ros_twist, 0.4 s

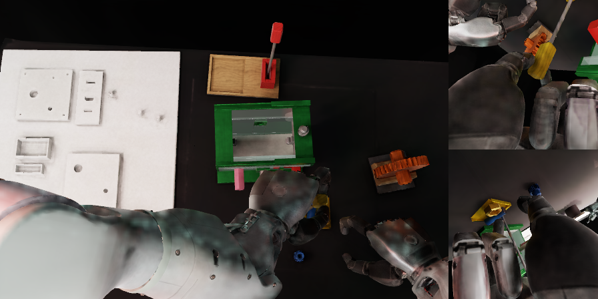R 287 -179 57, 3 47 -88, -100 -1 -4, 34, tips -45 -76 199, -41 -115 198, -20 -78 101, 0 -78 92, 18 -85 81. L 352 -112 183, 3 -52 -85, 100 2 2, 16, tips -45 85 193, -43 109 193, -20 76 99, 0 77 93, 18 84 83. Camera 248 51 965, 24 0 -97, 0 -100 0

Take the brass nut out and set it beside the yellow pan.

right_twist: {linear: {x: 0.088, y: 0.041, z: -0.035}, angular: {x: 0.28, y: 0.03, z: -0.71}}
right_gripper: {position: 0.038}
right_thumb: {thumb_x: 0.000, thumb_y: 0.000, thumb_z: 0.000}
right_index: {index_x: -0.001, index_y: -0.002, index_z: 0.001}
right_middle: {middle_x: 0.000, middle_y: 0.000, middle_z: 0.000}
right_ring: {ring_x: 0.000, ring_y: 0.000, ring_z: 0.000}
right_little: {little_x: 0.000, little_y: 0.000, little_z: 0.000}
left_twist: {linear: {x: 0.000, y: 0.000, z: 0.000}, angular: {x: 0.00, y: 0.00, z: 0.00}}
left_gripper: {position: 0.000}
left_thumb: {thumb_x: 0.000, thumb_y: 0.000, thumb_z: 0.000}
left_index: {index_x: 0.000, index_y: 0.000, index_z: 0.000}
left_middle: {middle_x: 0.000, middle_y: 0.000, middle_z: 0.000}
left_ring: {ring_x: 0.000, ring_y: 0.000, ring_z: 0.000}
left_little: {little_x: 0.000, little_y: 0.000, little_z: 0.000}
